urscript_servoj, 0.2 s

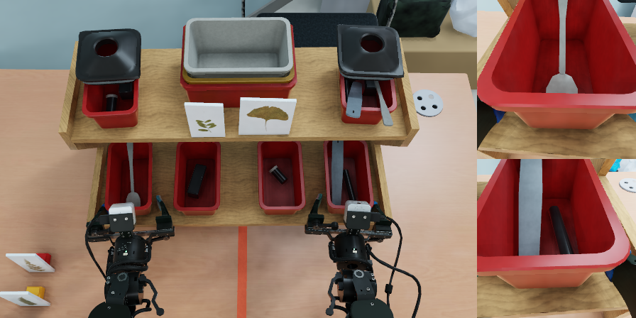R joints 0 19 -13 72 25 -8 9, 370 -218 132, 96 -6 -27, -6 -100 -1, 92. L joints 3 -18 11 76 -22 11 -6, 366 213 132, 96 8 -28, 8 -100 -1, 91. Camera 25 -3 1019, 45 0 -90, 0 -100 0
servoj([-0.0086, 0.3311, -0.2208, 1.2584, 0.4277, -0.1479, 0.1504]) # right
rq_move(2) # right
servoj([0.0588, -0.3224, 0.1991, 1.3186, -0.3913, 0.1949, -0.1065]) # left
rq_move(3) # left

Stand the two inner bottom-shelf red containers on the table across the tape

servoj([-0.1720, 0.3521, -0.2022, 1.4082, 0.4271, -0.1840, 0.1739]) # right
rq_move(0) # right
servoj([0.2181, -0.3416, 0.1833, 1.4618, -0.3925, 0.2230, -0.1266]) # left
rq_move(0) # left
